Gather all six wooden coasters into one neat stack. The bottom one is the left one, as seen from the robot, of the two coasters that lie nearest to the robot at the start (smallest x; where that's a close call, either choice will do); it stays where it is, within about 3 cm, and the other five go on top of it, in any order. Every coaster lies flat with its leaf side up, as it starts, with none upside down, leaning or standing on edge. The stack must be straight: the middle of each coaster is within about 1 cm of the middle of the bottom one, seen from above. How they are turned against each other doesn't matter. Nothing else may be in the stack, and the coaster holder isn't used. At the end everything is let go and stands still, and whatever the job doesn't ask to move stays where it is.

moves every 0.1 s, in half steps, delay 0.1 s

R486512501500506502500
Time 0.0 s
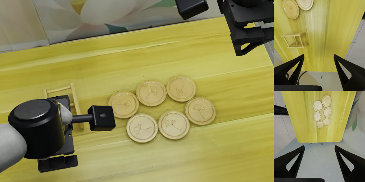C561 R541633351501600502482498598089e605576296 L462677315497600503520504402089e421590250

R470524507500510502500
R448546506500512502500
R439560509500512502500e448528549
R423574508497510504500e437540555
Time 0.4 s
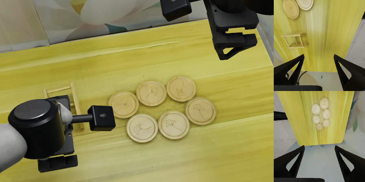C561 R533641352499600502491498600089e599581302 L462677315497600503520504402089e421590250

R415580508497512504500
R411588508499512504500
R414596504497510504500
R419596507497512504500
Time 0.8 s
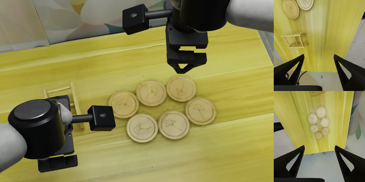C561 R516657354497600501500499600089e585593312 L462677315497600503520504402089e421590250

R423596508499512504500
R426600506499512504500
R428600507499512504500
R436604506499512504500
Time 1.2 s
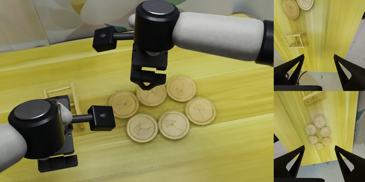C561 R503675356495600501508499600089e572609316 L462677315497600503520504402089e421590250

R440606503499514504500
R453604501499514504500
R462600499499512506500e451562481
R475582501499512506500e465546483
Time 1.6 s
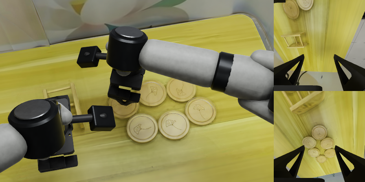C561 R493695357494600502518499598089e560625314 L462677315497600503520504402089e421590250

R486568499497514504500
R490544500500506502500
R492530499
R497514506
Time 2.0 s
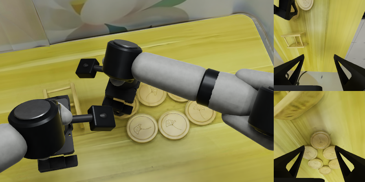C561 R490708357492600501524501597089e555632311 L462677315497600503520504402089e421590250

R501506506
R501502506
R501500506
R501500506
R501500506
R501500506
R501500506
R501500506
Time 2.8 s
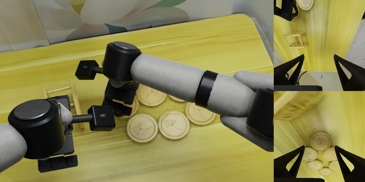C561 R490708357492600501524501597089e554632311 L462677315497600503520504402089e421590250

R501502504
hold
hold
hold
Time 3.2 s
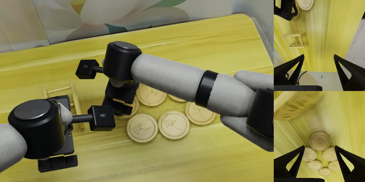C561 R490709357492600502524500597089e554633311 L462677315497600503520504402089e421590250

hold
R500514500
R500524500
R503528496
R501522496
R498516500
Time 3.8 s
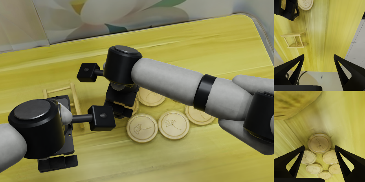C561 R491713357492600502524500597089e553634310 L462677315497600503520504402089e421590250

R498514500
R500514500
R500516498
R500514498
